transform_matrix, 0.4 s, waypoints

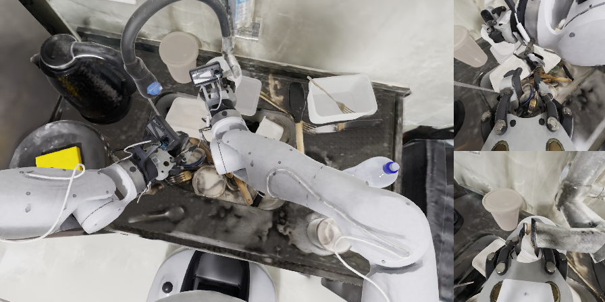R 615 133 236, 88 42 -19, 45 -89 10, 12. L 410 148 234, 71 -52 -47, -61 -79 -4, 20. Camera 245 19 859, 26 5 -96, 20 -98 0
right matrix: 0.129 0.449 0.884 0.615 0.179 -0.887 0.425 0.133 0.975 0.103 -0.195 0.236; gripper: 0.012
left matrix: 0.349 -0.607 0.714 0.410 -0.315 -0.794 -0.521 0.148 0.883 -0.043 -0.468 0.234; gripper: 0.020

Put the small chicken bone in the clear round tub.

right matrix: 0.146 0.452 0.880 0.622 0.200 -0.885 0.421 0.137 0.969 0.114 -0.219 0.229; gripper: 0.000
left matrix: 0.348 -0.607 0.715 0.410 -0.314 -0.794 -0.521 0.148 0.883 -0.043 -0.467 0.234; gripper: 0.021
